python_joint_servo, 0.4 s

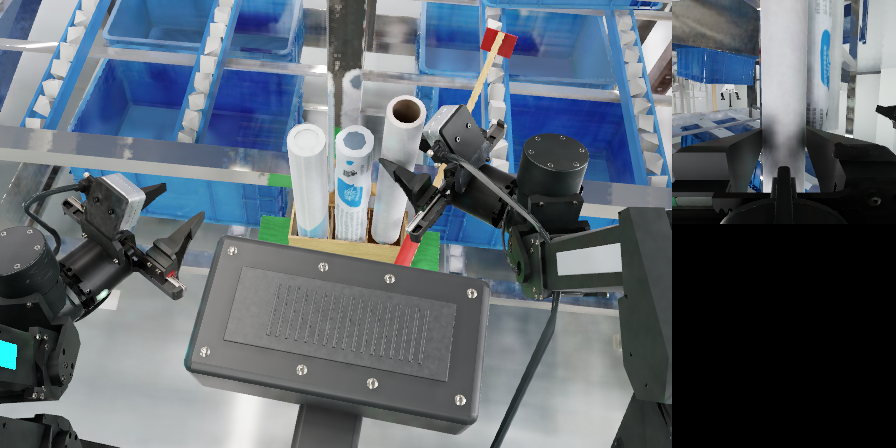R joints 14 118 47 48 -46 -18, 412 -24 92, 45 85 -26, -88 47 0, 39. L joints 15 86 3 63 40 14, 299 216 89, 86 -44 -25, 46 89 -1, 55. Camera 6 -24 767, 41 8 -91, 19 -98 0
right.servo_j([0.249, 2.059, 0.823, 0.836, -0.803, -0.309])
right.gripper.move(0.039)
left.servo_j([0.269, 1.501, 0.049, 1.104, 0.697, 0.240])
left.gripper.move(0.055)

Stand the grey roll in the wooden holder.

right.servo_j([0.244, 2.214, 0.820, 0.987, -0.805, -0.313])
right.gripper.move(0.000)
